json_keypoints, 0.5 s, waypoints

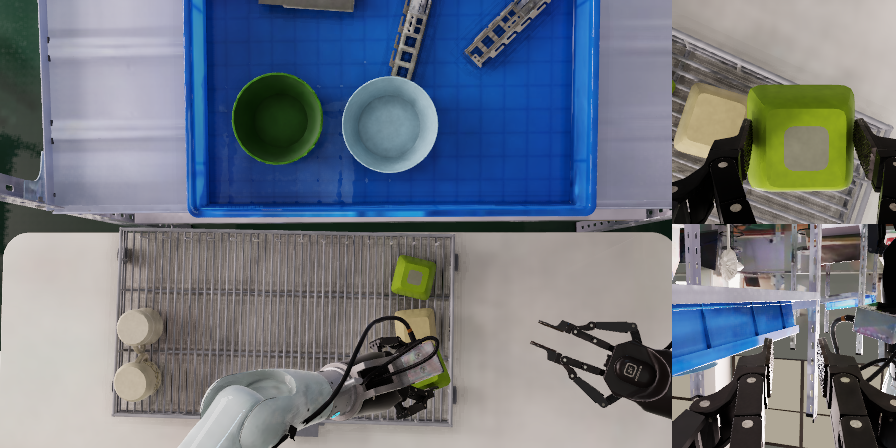R 468 -74 330, 33 90 -29, -94 34 -2, 25. L 396 68 156, 5 -54 -84, -90 -39 19, 58. Camera 542 163 1366, 6 4 -100, 3 -100 -4
{"right": {"points": [427.7, -181.8, 364.3, 489.0, -81.8, 330.5, 446.7, -66.3, 329.7]}, "left": {"points": [389.2, 132.7, 257.2, 360.4, 52.8, 163.8, 431.1, 83.3, 148.8]}}

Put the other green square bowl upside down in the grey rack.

{"right": {"points": [428.1, -182.8, 363.4, 489.9, -83.0, 329.4, 446.4, -67.1, 328.4]}, "left": {"points": [351.8, 107.1, 188.8, 333.3, 66.0, 75.9, 371.3, 66.5, 75.9]}}
